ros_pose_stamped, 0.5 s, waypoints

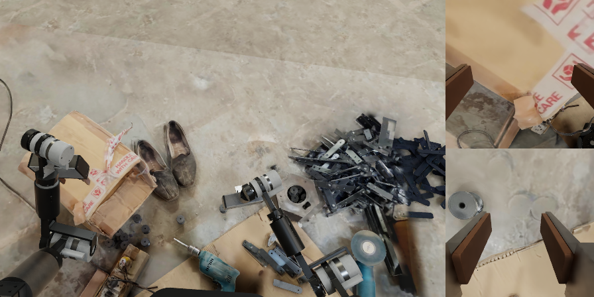R 538 -74 83, 20 5 -98, 27 -96 0, 37. L 491 470 335, 2 -2 -100, 2 -100 2, 74. Camera 79 -25 1445, 45 2 -89, 7 -100 1
right_pose: {position: {x: 0.5382, y: -0.0738, z: 0.0826}, orientation: {x: -0.985, y: -0.133, z: -0.105, w: 0.013}}
right_gripper: {position: 0.0368}
left_pose: {position: {x: 0.4907, y: 0.4698, z: 0.3353}, orientation: {x: 1.000, y: 0.010, z: 0.012, w: 0.009}}
left_gripper: {position: 0.0740}

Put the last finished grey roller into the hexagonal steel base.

right_pose: {position: {x: 0.5324, y: -0.0138, z: 0.0663}, orientation: {x: -0.989, y: -0.138, z: -0.054, w: 0.008}}
right_gripper: {position: 0.0369}
